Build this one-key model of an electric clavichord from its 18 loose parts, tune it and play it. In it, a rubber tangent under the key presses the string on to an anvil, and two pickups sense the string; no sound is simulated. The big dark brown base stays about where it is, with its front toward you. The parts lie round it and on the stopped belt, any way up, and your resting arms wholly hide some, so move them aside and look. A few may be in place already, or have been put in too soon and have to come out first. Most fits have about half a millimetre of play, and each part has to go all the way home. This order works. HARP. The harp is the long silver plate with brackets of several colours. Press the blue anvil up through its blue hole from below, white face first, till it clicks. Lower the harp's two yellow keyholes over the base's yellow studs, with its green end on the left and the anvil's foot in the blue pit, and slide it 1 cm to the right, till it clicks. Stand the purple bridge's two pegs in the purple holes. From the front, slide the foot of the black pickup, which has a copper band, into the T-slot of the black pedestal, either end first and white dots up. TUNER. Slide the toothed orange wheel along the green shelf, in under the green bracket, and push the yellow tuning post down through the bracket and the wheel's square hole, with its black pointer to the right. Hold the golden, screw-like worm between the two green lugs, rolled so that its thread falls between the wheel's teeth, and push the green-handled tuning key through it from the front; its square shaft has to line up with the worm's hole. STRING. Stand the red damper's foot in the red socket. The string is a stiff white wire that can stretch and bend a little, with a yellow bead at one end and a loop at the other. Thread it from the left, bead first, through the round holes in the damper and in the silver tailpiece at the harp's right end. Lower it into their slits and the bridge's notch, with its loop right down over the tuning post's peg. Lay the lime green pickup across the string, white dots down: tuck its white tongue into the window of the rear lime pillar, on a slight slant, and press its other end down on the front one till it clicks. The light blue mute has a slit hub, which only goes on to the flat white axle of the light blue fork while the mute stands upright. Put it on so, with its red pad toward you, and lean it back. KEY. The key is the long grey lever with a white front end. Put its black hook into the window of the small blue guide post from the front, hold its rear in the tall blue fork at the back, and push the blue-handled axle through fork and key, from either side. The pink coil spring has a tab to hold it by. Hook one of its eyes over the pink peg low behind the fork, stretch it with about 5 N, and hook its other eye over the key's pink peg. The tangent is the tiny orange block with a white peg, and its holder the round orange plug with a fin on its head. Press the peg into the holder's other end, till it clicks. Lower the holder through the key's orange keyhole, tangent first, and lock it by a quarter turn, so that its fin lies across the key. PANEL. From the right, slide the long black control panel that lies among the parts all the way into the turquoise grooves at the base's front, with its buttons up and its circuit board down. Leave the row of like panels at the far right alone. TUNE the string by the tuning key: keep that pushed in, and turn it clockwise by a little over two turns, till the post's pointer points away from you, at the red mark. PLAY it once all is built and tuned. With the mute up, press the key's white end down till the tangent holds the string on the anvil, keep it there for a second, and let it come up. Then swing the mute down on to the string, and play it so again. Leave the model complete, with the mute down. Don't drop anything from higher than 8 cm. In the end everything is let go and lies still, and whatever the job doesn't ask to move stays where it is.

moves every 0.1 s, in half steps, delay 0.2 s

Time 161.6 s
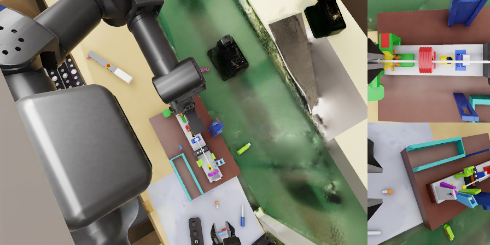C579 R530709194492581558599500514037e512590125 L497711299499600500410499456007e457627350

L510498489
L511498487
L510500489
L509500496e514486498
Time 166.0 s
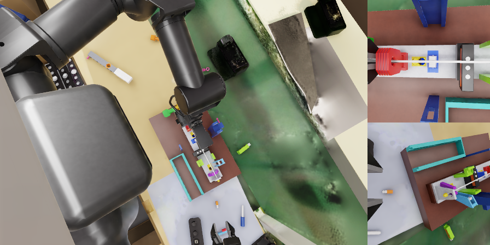C579 R530709194492581558599500514037e512590125 L503714289499600501410499456007e476611341

L498504499
L498504499
L498504499
L498504499
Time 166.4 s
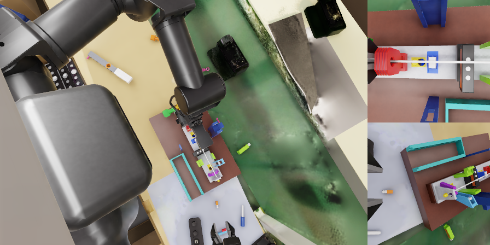C579 R530709194492581558599500514037e512590125 L503715289499600501410500456007e476611341

L500500500
hold
hold
hold
L500500500500500500514
L500500500500500500512
L500500500500500500509
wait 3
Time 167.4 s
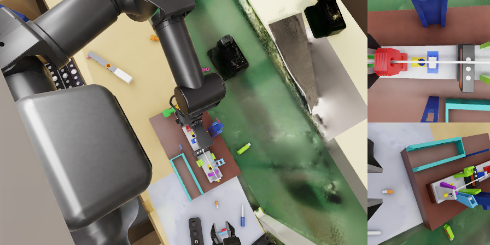C579 R530709194492581558599500514037e512590125 L503715289499600501410499456017e476611341

hold
L500480500
L500460500
L504448500501500498505
L506448501501500498505
L506468501e503466504
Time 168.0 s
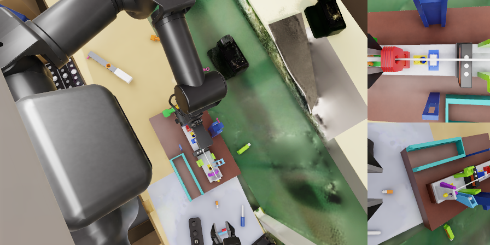C579 R530709194492581558599500514037e512590125 L502710288498600501410499456018e476609342

L505486503e504478502
L502496505
hold
hold
